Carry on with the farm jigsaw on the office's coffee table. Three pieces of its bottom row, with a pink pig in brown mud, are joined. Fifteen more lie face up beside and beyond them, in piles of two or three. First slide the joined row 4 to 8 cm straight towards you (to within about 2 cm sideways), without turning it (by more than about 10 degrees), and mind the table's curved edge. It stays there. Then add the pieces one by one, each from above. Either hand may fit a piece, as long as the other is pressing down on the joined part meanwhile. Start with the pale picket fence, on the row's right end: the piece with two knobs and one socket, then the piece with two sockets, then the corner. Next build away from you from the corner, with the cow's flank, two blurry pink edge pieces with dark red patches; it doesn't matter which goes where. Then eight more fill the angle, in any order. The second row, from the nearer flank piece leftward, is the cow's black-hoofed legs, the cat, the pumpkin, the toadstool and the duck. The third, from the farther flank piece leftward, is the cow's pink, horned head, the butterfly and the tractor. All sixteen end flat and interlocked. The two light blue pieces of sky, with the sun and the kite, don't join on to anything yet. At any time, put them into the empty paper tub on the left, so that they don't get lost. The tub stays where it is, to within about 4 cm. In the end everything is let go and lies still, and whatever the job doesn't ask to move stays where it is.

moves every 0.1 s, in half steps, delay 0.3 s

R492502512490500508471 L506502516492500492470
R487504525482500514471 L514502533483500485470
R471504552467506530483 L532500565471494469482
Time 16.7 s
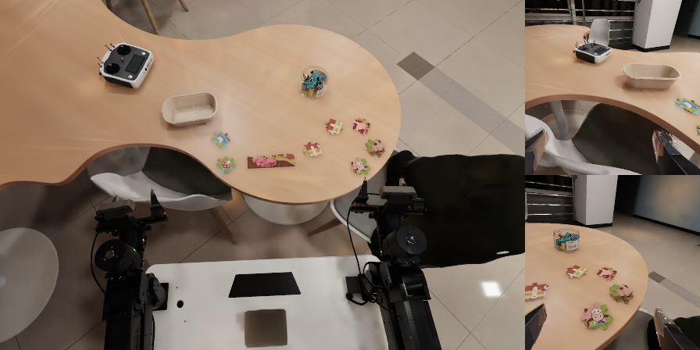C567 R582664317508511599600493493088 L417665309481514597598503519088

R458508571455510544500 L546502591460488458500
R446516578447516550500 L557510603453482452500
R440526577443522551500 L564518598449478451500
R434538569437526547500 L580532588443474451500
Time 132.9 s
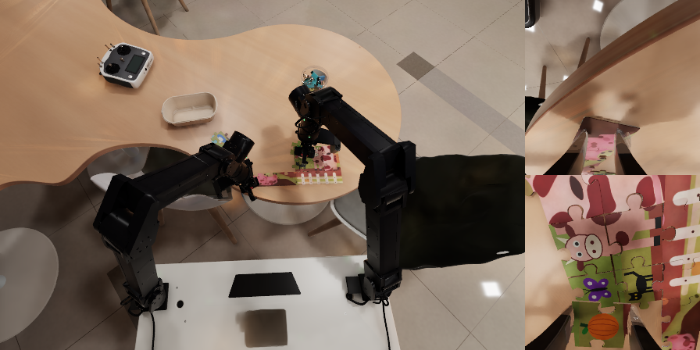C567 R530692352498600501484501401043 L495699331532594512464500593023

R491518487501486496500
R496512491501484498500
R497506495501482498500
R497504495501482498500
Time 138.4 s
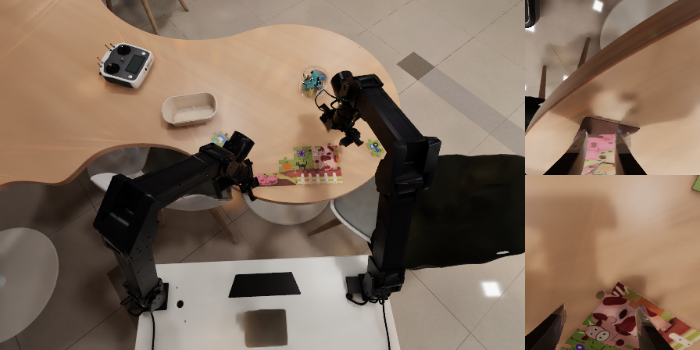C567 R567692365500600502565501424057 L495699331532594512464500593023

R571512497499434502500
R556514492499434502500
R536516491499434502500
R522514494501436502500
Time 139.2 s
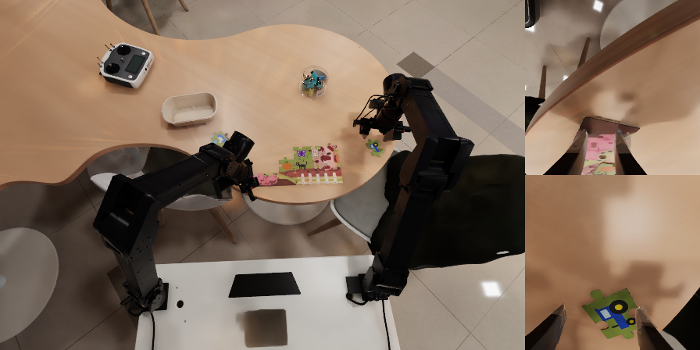C567 R596697364500600499600500496057 L495699331532594512464500593023

R499498498503458503500
R498498499503470503500
R498496501503484503500
R495494503503494503500
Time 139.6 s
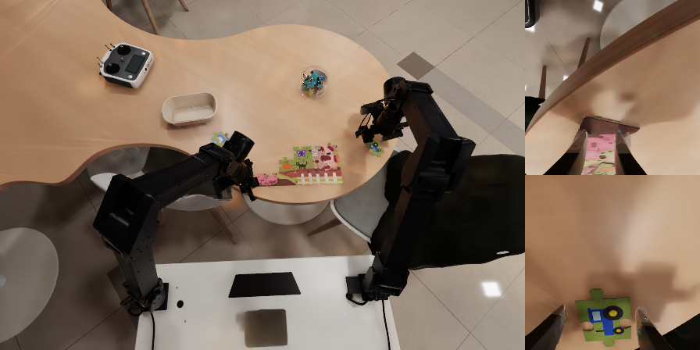C567 R597698363500600498597500525057 L495699331532594512464500593023

R495492503
R495492503
R495492503
R493492502
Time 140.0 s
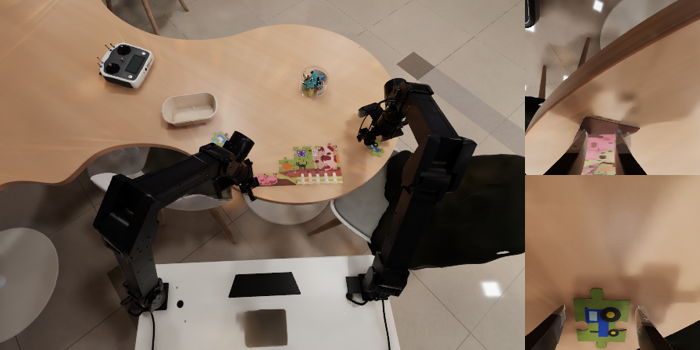C567 R597699363500600499595500531057 L495699331532594512464500593023

R495494503
R498498501
hold
hold
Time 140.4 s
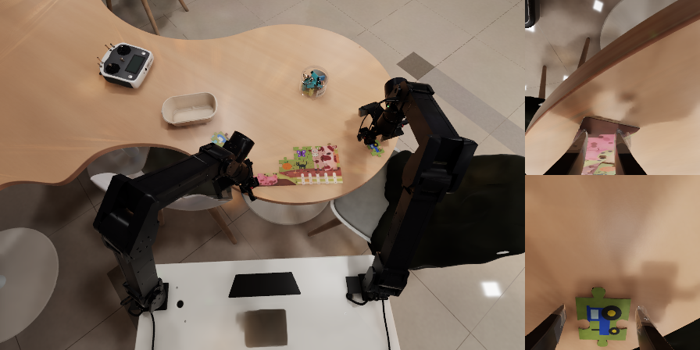C567 R597698363499600500595501531057 L495699331532594512464500593023

hold
R501504496
R506508493
R506508493500498500500
R507508496
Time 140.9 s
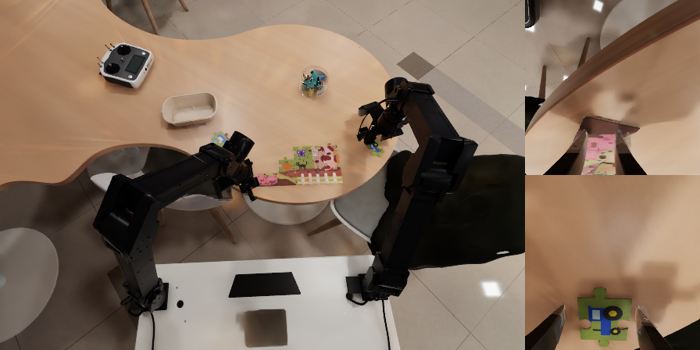C567 R597698363499600500595501531057 L495699331532594512464500593023

R505508495
R503508497
R501506496
hold
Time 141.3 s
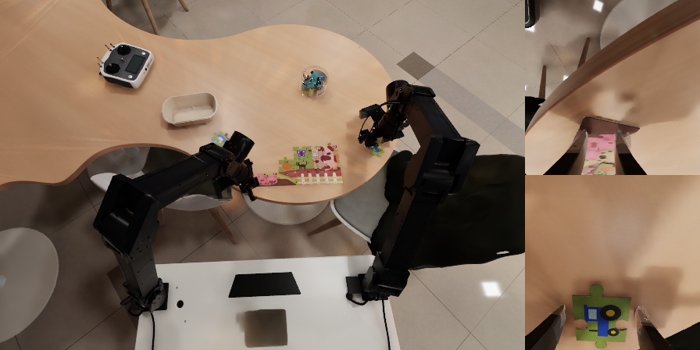C567 R598700362499600500595501532057 L495699331532594512464500593023

hold
hold
hold
R502502501500500500481
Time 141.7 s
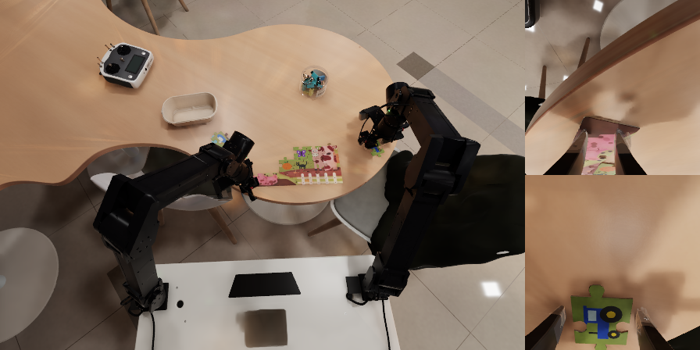C567 R598700362499600500595501532057 L495699331532594512464500593023

R500502500500500500481
R500502500500500500490
R500502500500500500494
R500502500500500500494
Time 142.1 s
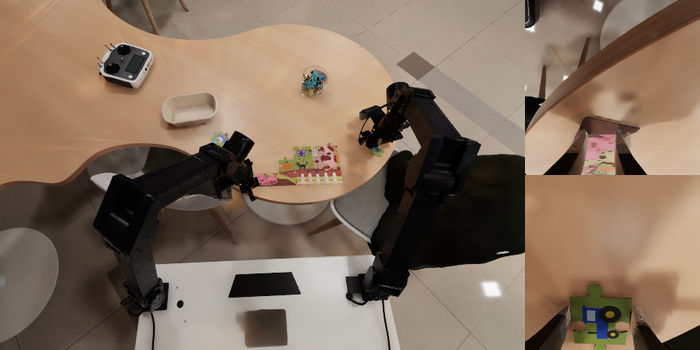C567 R598700362499600500595501532045 L495699331532594512464500593023

R498502499500500500494
R500490500500500500504
R500478500
R482472505498508499500
R461472512500516500500
R416472521500536500500
R382474524498552501500
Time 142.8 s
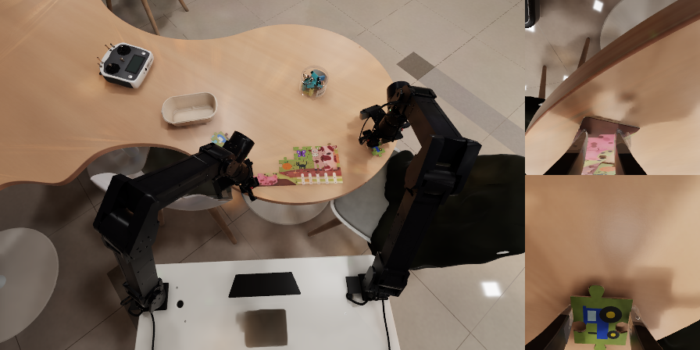C567 R597697362499600500596501529045 L495699331532594512464500593023

R364478521498560501500
R364488511496564501500
R367494501496568501500
R364496496496568499500
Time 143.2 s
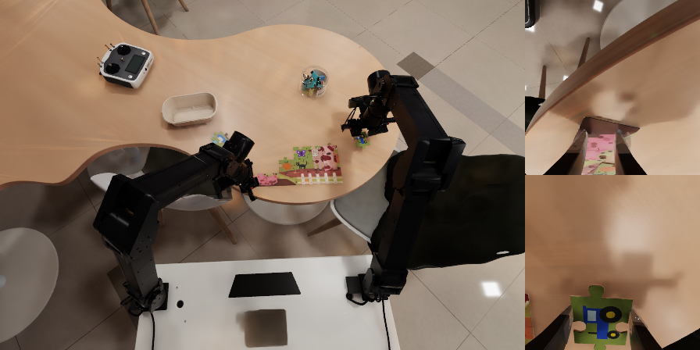C567 R577692367498600502600501507045 L495699331532594512464500593023

R364502488496568499500
R365506480498568499500
R386510475498568499500
R407510475499566498500
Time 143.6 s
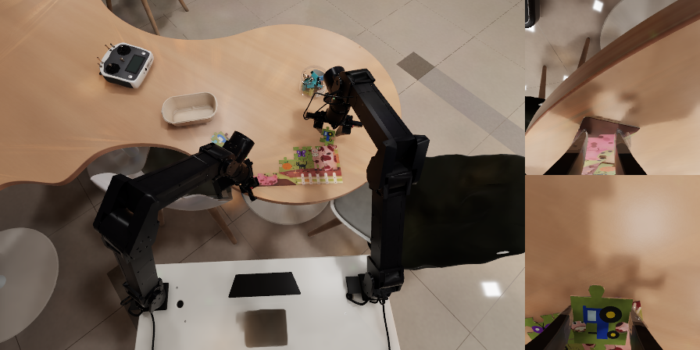C567 R549691367498600501595503469045 L495699331532594512464500593023

R434514476499566498500
R451518474499568498500
R468518481499568498500
R477512485501566498500
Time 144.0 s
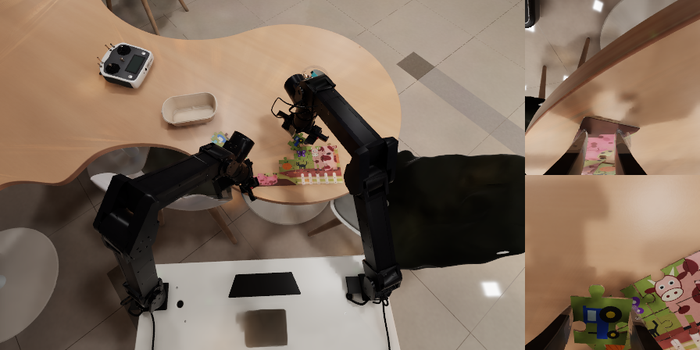C567 R528693361497600500576502436045 L495699331532594512464500593023

R489508493502564499500
R497504495503564497500
R501500498503562497500
R501500498502558499500
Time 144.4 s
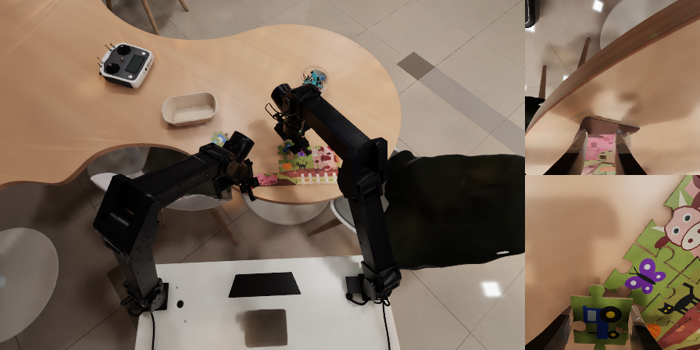C567 R523697357498600499545500411045 L495699331532594512464500593023

R501500498502544499500
R499498498502530499500
R499496498502516499500
R500496500503508497500
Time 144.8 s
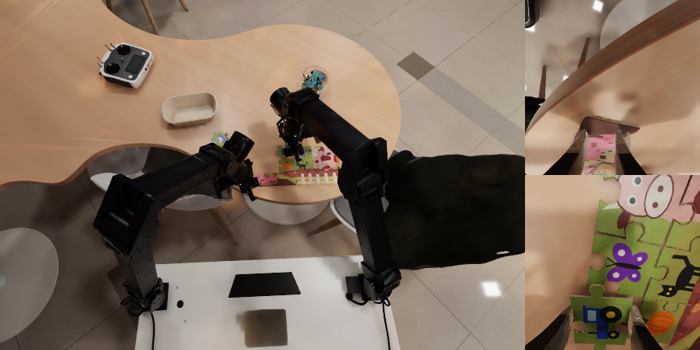C567 R523698357499600500511500401045 L495699331532594512464500593023

R501494502
R501496502
R501496502
R501496502
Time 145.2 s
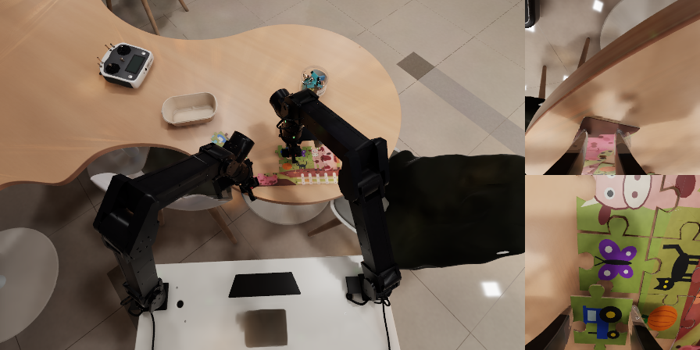C567 R522698356499600500507500400045 L495699331532594512464500593023

R501496502
R502496501
hold
hold
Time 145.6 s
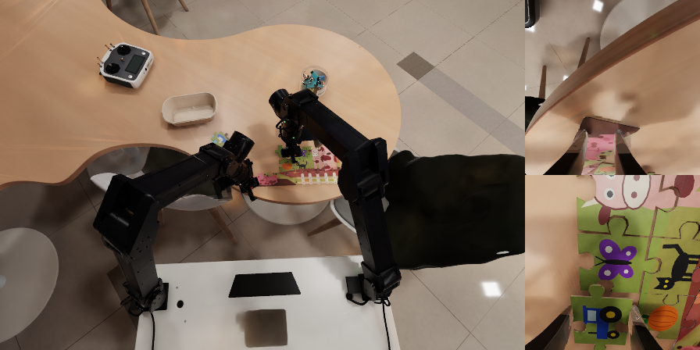C567 R522698357500600501506501400045 L495699331532594512464500593023

hold
hold
R501502496
R500504494500498500500
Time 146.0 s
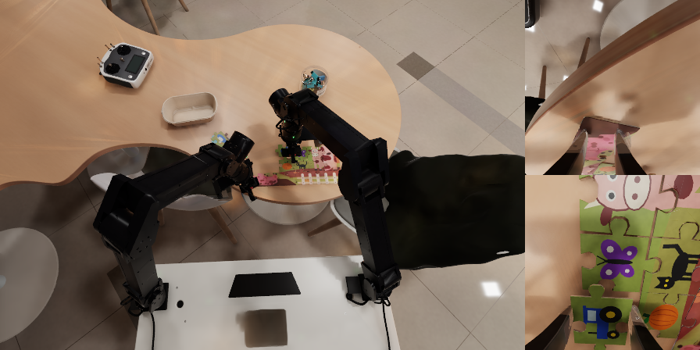C567 R522698357500600501506501400045 L495699331532594512464500593023

R498506493
R497506495
R499504498
R498504499
hold
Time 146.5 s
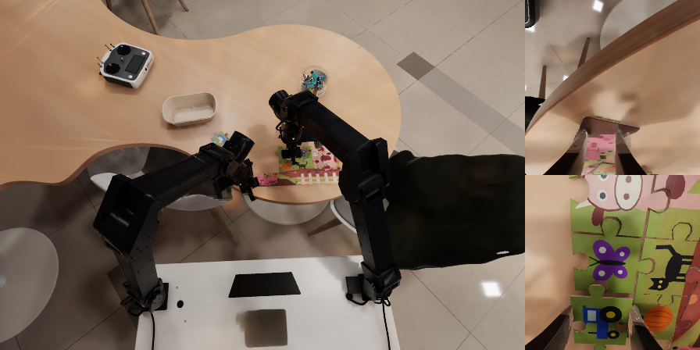C567 R522699355501600500507500400045 L495699331532594512464500593023

hold
hold
hold
R499502502
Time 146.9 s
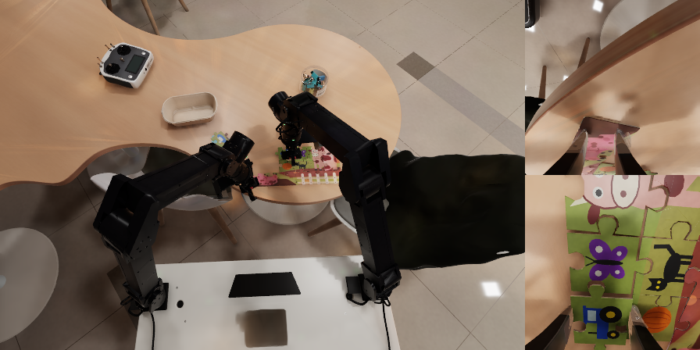C567 R522699355500600501507501400045 L495699331532594512464500593023

R500504500500498500500
R500504500
hold
hold
hold
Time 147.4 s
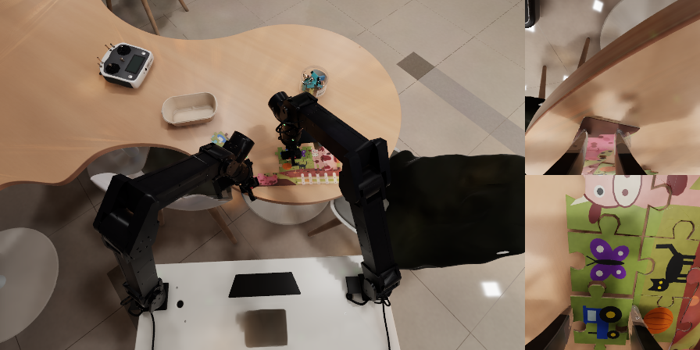C567 R522699355500600501507501400045 L495699331532594512464500593023

hold
hold
R500502500500500500514
R500500500500500500509
R500500500500500500505
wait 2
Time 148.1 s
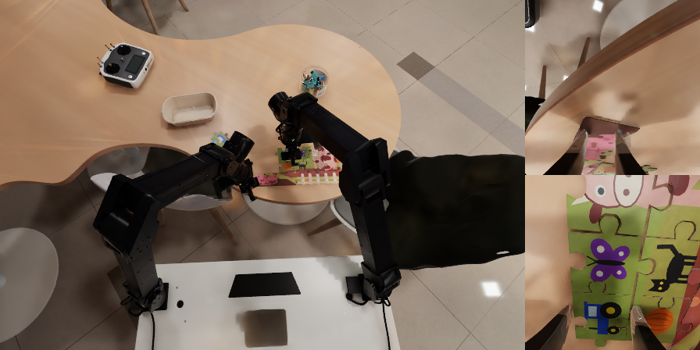C567 R522699355500600501507501400054 L495699331532594512464500593023

hold
R500490500 L503500503
R500484500 L505498505
R500484500 L503498505
R501490498 L503492505
R501494498 L503486505
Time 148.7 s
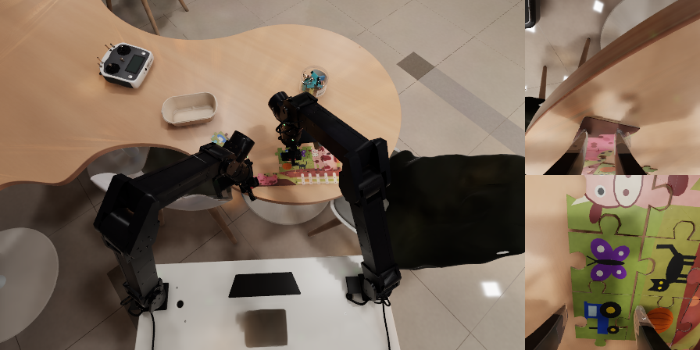C567 R522698355500600501507501400054 L495699331531594511464501593023

R500494500 L503482505
R500496500 L505478504
R501496498 L507474506
R500496500 L510474509504500493500
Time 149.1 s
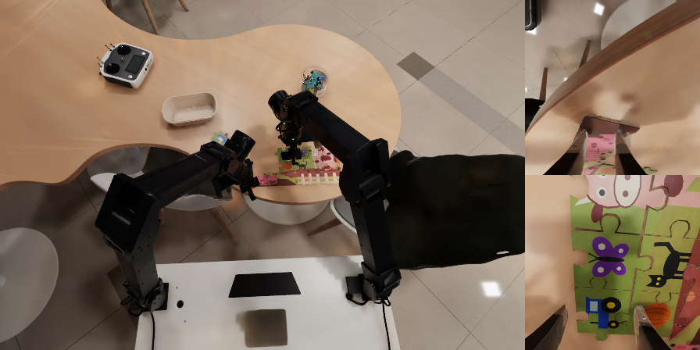C567 R522698355500600501507501400054 L494699330529595510464501593023

L514474510506500491500
L514476510506500491500
L514478510506500491500
L514480510506500491500
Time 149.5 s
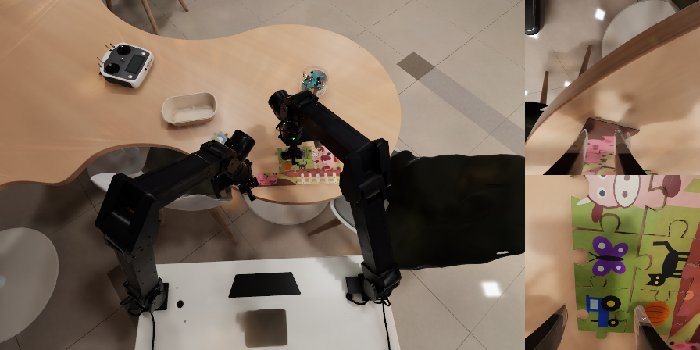C567 R522697355500600501507501400054 L493699330528596509464502593023

L514478510506500491500
L510484509504500493500
L507490504
L506494502
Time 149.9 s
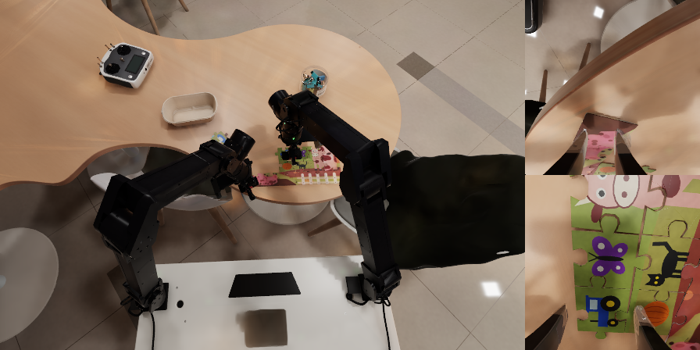C567 R522697355500600501507501400054 L494697331529595511464500593023

L503496503
L501496502
hold
hold
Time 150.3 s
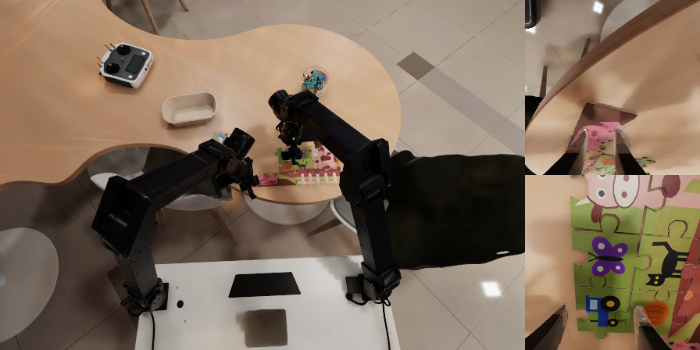C567 R522697355500600501507501400054 L495696331531594512464500593023

hold
hold
R514494495504484501500 L491494510499508512535
R527488491506466500500 L485488519496514522535
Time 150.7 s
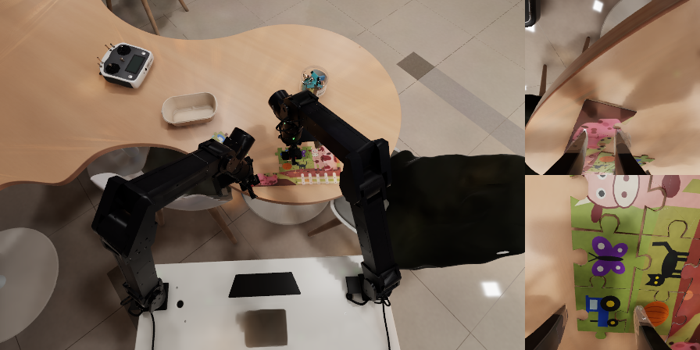C567 R522697355500600501507501400054 L495696331532594512464500593023

R557484482516430500500 L459490537493532542521
R582486474523400498500 L437498543484544558500
R588490472529384493500 L428506536486552552500
R582494473532380490500 L430512520488556538500
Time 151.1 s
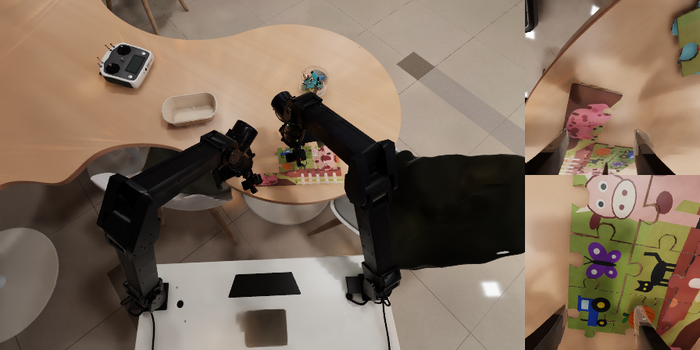C567 R530695350499600505536505407054 L493692339519598508475497597056

R575502467531378484500 L441516511492558521500
R573506466532380480500 L448518509497558512500
R567512466533386478500 L462520504498558508500
R561516467532390475500 L473518501498558506500
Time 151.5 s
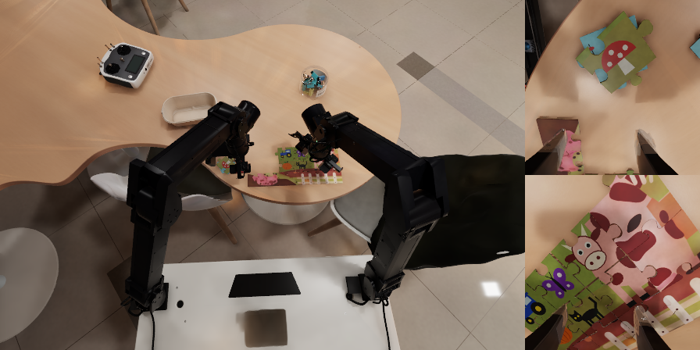C567 R548694341496598520589513456054 L482692344502600501508499600056

R537516477524418482500 L482516499501558504500
R520514489518442488500 L485514496501558504500
R504508499512470495500 L488510497501556504500
R499504504506486500500 L488506499501554504500
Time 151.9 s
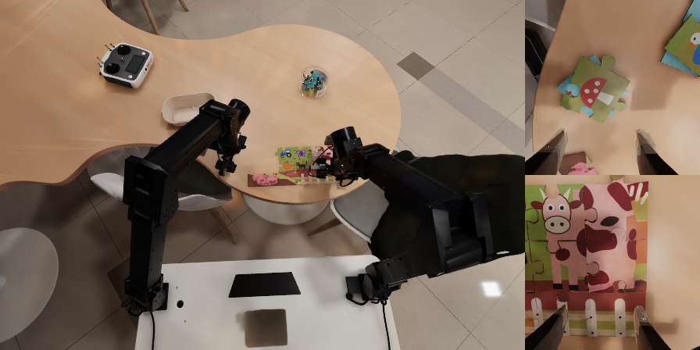C567 R559697334494595531599502513054 L478696345501600499541500591056

R496502507 L488506497501540504500
R496502505 L486506496501526504500
R497502503 L490504497501514502500
R497502503 L492502500501508502500
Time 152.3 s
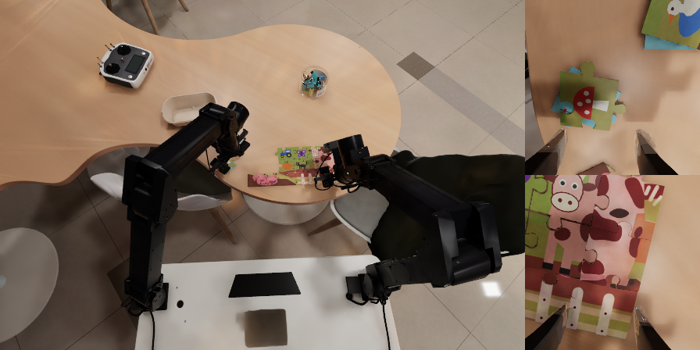C567 R560697334493594533597500523054 L477697344501600499565500576056

R498502501 L494500500
L494500498
L494500498
L494502498
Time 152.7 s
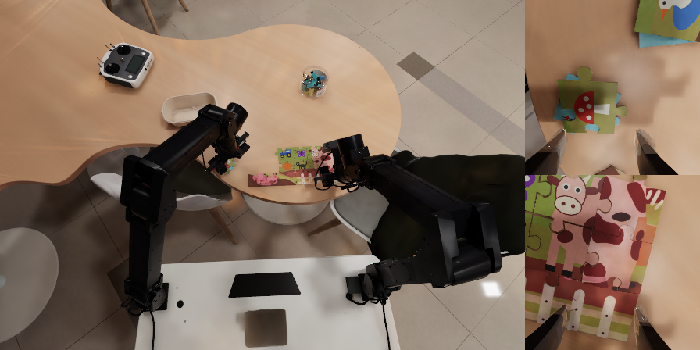C567 R560697334491594534597500523054 L477697344501600499568500574056

L496502501
hold
hold
hold
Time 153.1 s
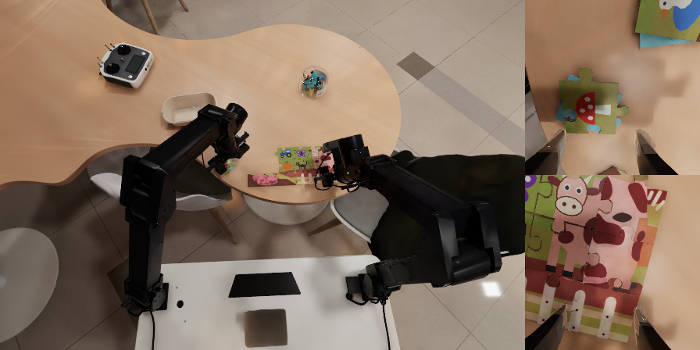C567 R560697334491594534597501523054 L476697344500600500568500573056

hold
R502506501500502500468 L495506495
R504510501500502500468 L494510490
R504510501500502500481 L496508493
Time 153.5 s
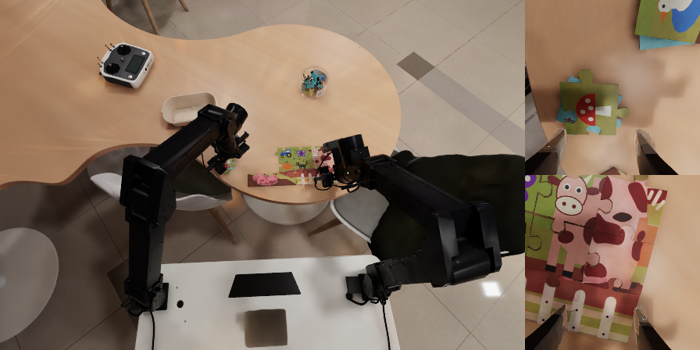C567 R560697334491594534597501523054 L476697344500600500568500573056

R504506501 L497506497
R502506501 L497506497
R503508497 L497506497
R502510494 L498504499
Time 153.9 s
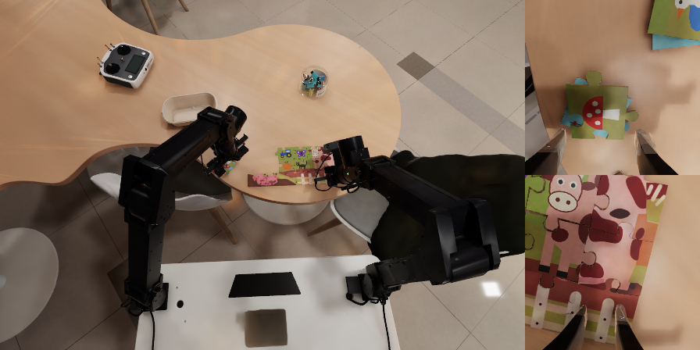C567 R560699334492594534597501523023 L475699342500600499569501573056

R502508494
R502506494
R502506494
R502506494
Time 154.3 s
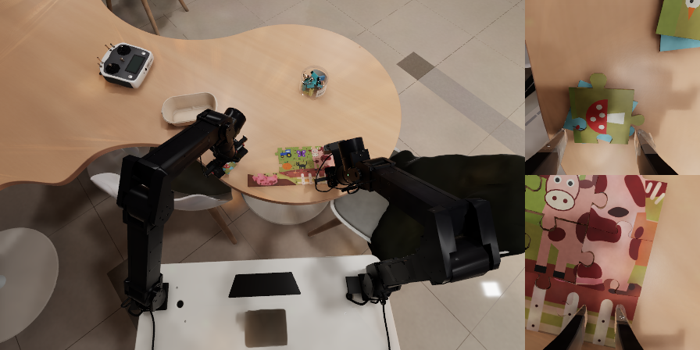C567 R560700334491593535597501522023 L475700342500600499569501573056

R502506494
R502506494
R502506494
R502506494
R502506494 L500500500500500500482
R502506494 L500500500500500500482
R502506494 L500500500500500500490
R502506494 L500500500500500500494
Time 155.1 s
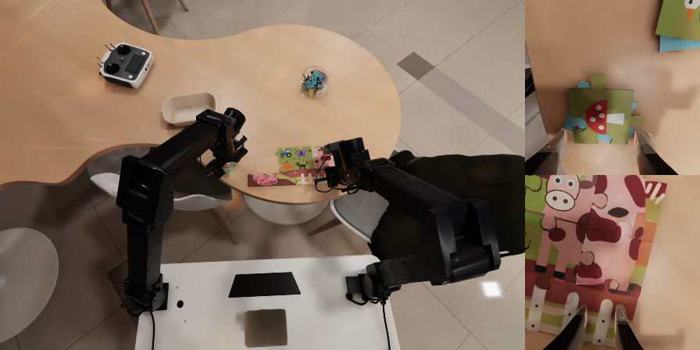C567 R560700334491593535597501522023 L475700342500600500569500573049

R502506494 L500500500500500500494
R502506494 L500500500500500500494
R502506494 L500490500500500500504
R502506494 L500478500
R502506494 L522472512499516502500
R502506494 L541474524499532502500
R502506494 L586484536497566503500
